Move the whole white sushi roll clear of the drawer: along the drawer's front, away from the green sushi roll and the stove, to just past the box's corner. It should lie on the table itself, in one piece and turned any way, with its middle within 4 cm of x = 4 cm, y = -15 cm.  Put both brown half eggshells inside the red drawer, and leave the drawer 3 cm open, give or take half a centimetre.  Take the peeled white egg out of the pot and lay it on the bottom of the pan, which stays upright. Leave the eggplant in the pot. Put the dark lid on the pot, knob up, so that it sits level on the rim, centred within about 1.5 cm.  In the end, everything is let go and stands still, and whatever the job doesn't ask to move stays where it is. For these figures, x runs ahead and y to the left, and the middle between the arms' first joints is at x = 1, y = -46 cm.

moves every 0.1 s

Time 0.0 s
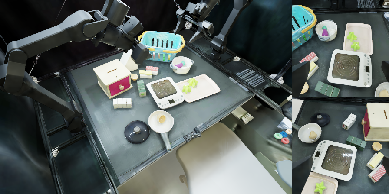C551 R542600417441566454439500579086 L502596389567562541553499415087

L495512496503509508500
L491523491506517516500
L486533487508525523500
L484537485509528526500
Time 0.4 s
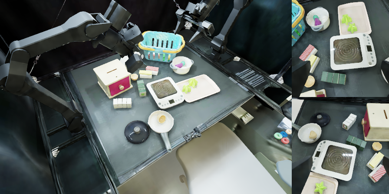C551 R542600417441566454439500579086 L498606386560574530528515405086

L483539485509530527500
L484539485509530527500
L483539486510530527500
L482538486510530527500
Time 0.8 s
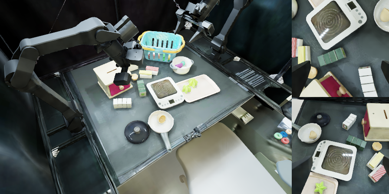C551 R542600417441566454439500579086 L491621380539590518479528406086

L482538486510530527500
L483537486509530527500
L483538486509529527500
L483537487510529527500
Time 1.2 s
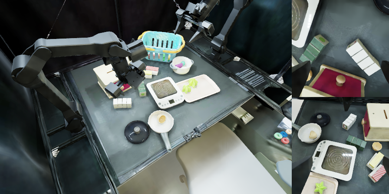C551 R542600417441566454439500579086 L484636374511598519434521428086

L482536488510529526500
L483535488509529525500
L487527491506522520500
L492519494505515514500
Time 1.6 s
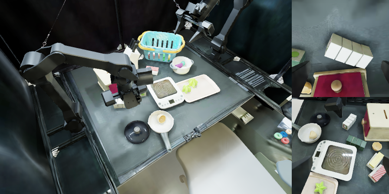C551 R542600417441566454439500579086 L478649369489595529409502458086

L497508498503507506500
L498503499501503502500
hold
hold
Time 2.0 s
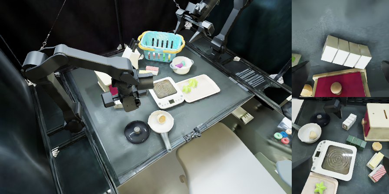C551 R542600417441566454439500579086 L477650369487594531408500461086

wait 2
L499510505
L497521509
L496526510
L497524509501501500500
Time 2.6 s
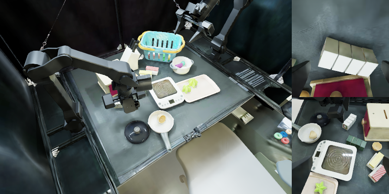C551 R542600417441566454439500579086 L476658372487594531408500462086

L497521507
L498518507
L494513506500498500500
L490509505500496500500
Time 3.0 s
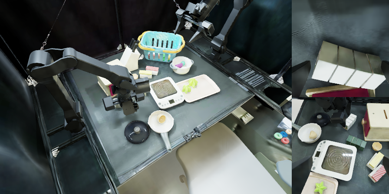C551 R542600417441566454439500579086 L474664375487594531408501461086

L483505504500488500500
L478502503500482500500
L473501499500475500500
L468501495499471500500
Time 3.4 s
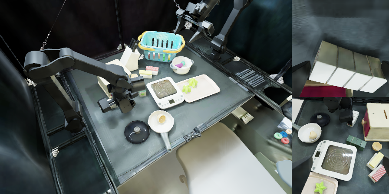C551 R542600417441566454439500579086 L465665375480594527422501438086

L468501490499480500500
L469501487499493500500
L476501488
L482500492
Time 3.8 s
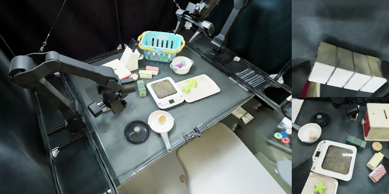C551 R542600417441566454439500579086 L454665371477594524430501429086

L491500496
L497500499
hold
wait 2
L504489498
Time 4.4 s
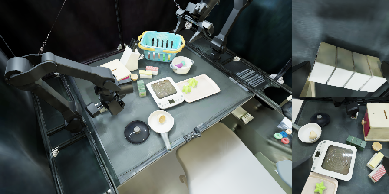C551 R542600417441566454439500579086 L453664370477594524430501429086

L508478497
L518471509500502500488
L525470522501504500488
L532472535501507500482
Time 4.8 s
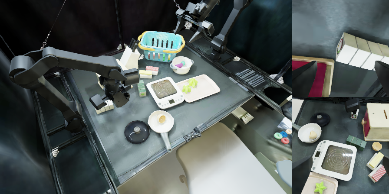C551 R542600417441566454439500579086 L461653376478594525427502431068

L532475541500508501489
L529480538500508501482
L524483531500507500500
L516489521500504500490
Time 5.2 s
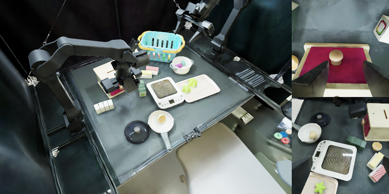C551 R542600417441566454439500579086 L472646390481594527421501439044

L511492515500503500500
L505497506
L502499502
hold
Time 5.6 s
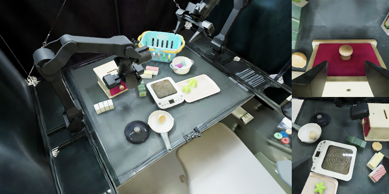C551 R542600417441566454439500579086 L474645392481594527419501441044

hold
hold
L497510503
L495519506
L494524507
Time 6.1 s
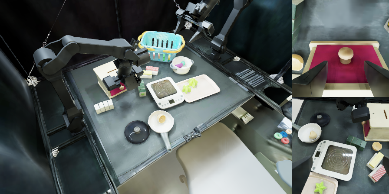C551 R542600417441566454439500579086 L473649394481594527420501441043

L494522507
L495519506
L496516505
L497513504
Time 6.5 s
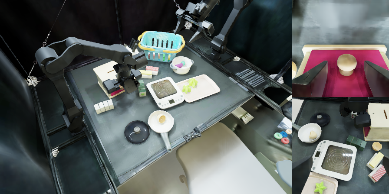C551 R542600417441566454439500579086 L471657396481594527420501441043

L498512503501500500500
L499507501
L499503501
L500500500500500501470
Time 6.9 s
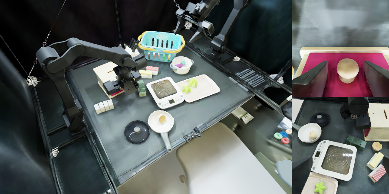C551 R542600417441566454439500579086 L470659397481594528420501441036

L500501500500500501470
L500500500500500500484
L499500500500500500494
L499501499499500500494
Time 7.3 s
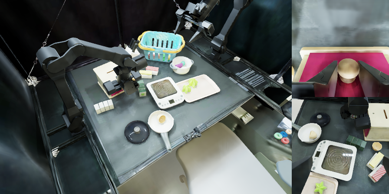C551 R542600417441566454439500579086 L470659397480594528419501441020

L500501499499500500493
hold
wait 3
L506500491
L512500483
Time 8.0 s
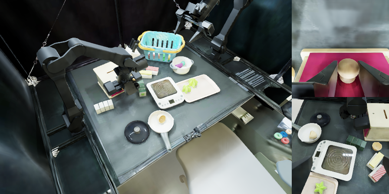C551 R542600417441566454439500579086 L472659395480594528419501441020

L519500474
L521500471
L521500470
L520500471
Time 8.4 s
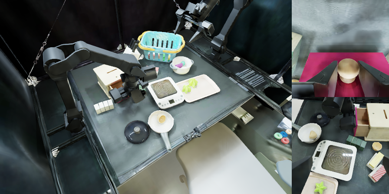C551 R542600417441566454439500579086 L480659383480594529419501441020

L515500478
L511500485
L504500493
L501500498
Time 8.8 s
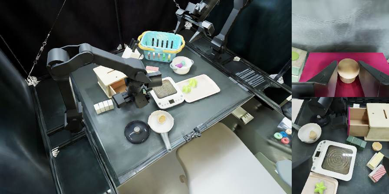C551 R542600417441566454439500579086 L483659378480594529419501441020

L501500500500500499522
L501500500500500499522
L500499500500500500515
hold
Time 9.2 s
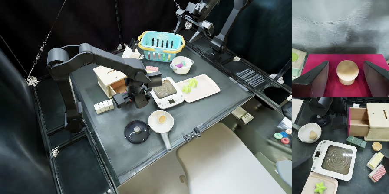C551 R542600417441566454439500579086 L483659378480594528419501441042

hold
hold
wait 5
L502489496
L504477493
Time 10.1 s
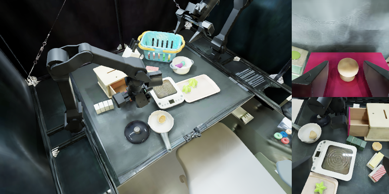C551 R542600417441566454439500579086 L484657377481594528419501441042

L508464493
L510458496
L512468514501484496495
L512482531503469493495
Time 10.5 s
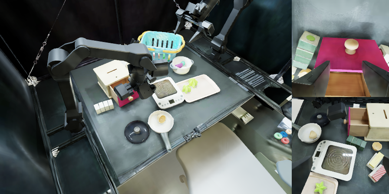C551 R542600417441566454439500579086 L488643380479594527428504431036

L512493546504461492494
L512496551503461492500
L512497553503461492492
L513498553503462492500
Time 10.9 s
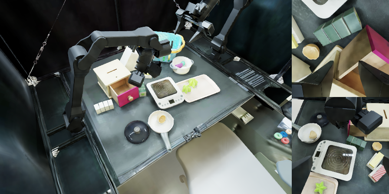C551 R542600417441566454439500579086 L493642400477595520476514404026

L508506548504462492493
L502512544504462492500
L494522534503465492493
L491527526503468493500
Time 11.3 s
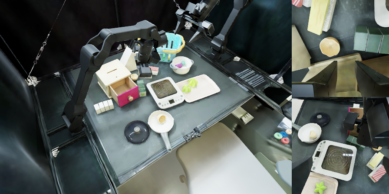C551 R542600417441566454439500579086 L492648416478597513527519406017

L491524517502477495500
L494517510501485497500
L497508504500494498500
L498503501
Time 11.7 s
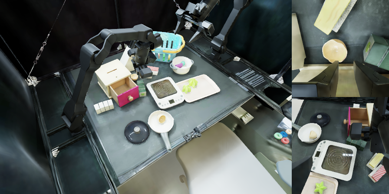C551 R542600417441566454439500579086 L490654420480597510545519413018

hold
hold
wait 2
L498512501
L496523501
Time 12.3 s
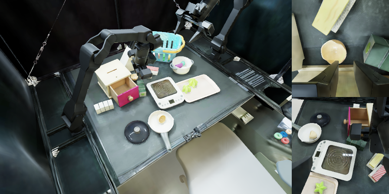C551 R542600417441566454439500579086 L489657419480597511545519413018

L495526501
L496522502
L497519502
L497517502
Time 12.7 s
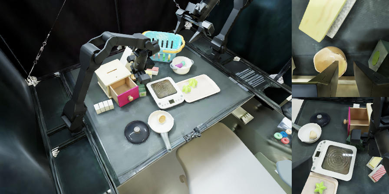C551 R542600417441566454439500579086 L488665420480597511545519413018

L498510501
L499503500
L500500500500500501482
L500500500500500501483
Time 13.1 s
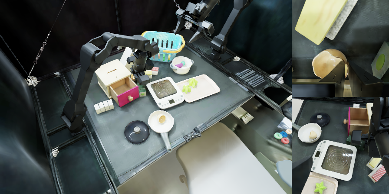C551 R542600417441566454439500579086 L487667420480597510545519413003

hold
hold
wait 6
L502488498
L505476496
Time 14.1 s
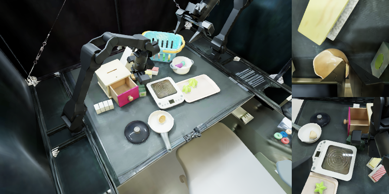C551 R542600417441566454439500579086 L488664420479597511545519413002

L510460491499516502499
L514451487498532504499
L514448484498541505499
L512450482498542505499
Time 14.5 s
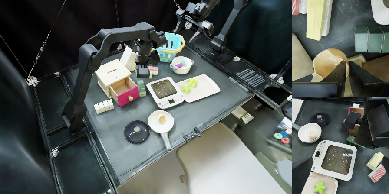C551 R542600417441566454439500579086 L493646415480597516504517402002

L497465474497542506499
L483478467497542506499
L470493461497541506499
L464498458498541505499
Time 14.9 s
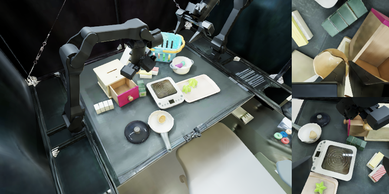C551 R542600417441566454439500579086 L486637401485596521448511415002

L464508463498538505499
L468514469498535505499
L480520485499520503499
L490524497499507501499
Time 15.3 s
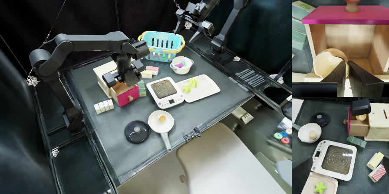C551 R542600417441566454439500579086 L475643392489596524419505441002

L497515502
L499505501
hold
hold
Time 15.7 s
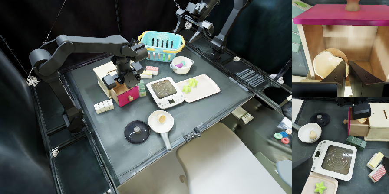C551 R542600417441566454439500579086 L475646392489597524420505441002

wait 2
L499510503
L498521505
L497526506
L497525506
